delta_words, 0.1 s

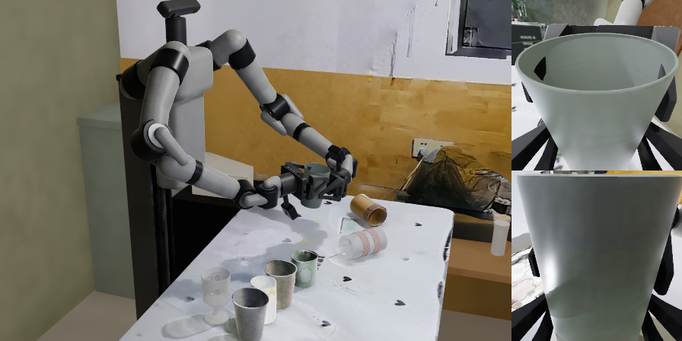R 172 599 1599, 85 -4 53, -53 -11 84, 70. L 160 643 1597, -73 6 -68, -68 -12 72, 66. Base. Camera 857, 0 34 94, 100 0 0

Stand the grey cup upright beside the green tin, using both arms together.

R right 4 up 3 tipnear 1 tipright 3 close 8 L right 6 down 1 tipnear 1 tipright 3 close 7 B500500500
